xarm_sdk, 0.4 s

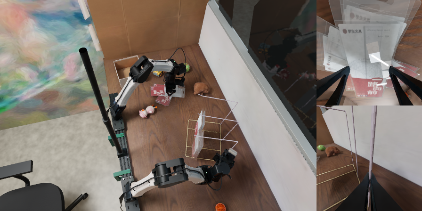R 568 -175 149, 78 61 -16, 62 -79 -1, 3. L 391 378 23, -6 -2 -100, -20 -98 3, 82. Camera 101 -458 1240, 13 51 -85, 97 -24 0
right.set_servo_cartesian([568.4, -175.0, 148.5, -174.7, -80.7, 32.8])
right.set_gripper_position(28)
left.set_servo_cartesian([391.4, 377.9, 23.4, 178.4, 3.2, -11.9])
left.set_gripper_position(769)

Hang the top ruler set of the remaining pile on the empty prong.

right.set_servo_cartesian([568.4, -175.0, 148.8, -174.8, -80.8, 32.9])
right.set_gripper_position(0)
left.set_servo_cartesian([396.9, 361.7, 95.4, 179.3, -9.2, -14.0])
left.set_gripper_position(667)
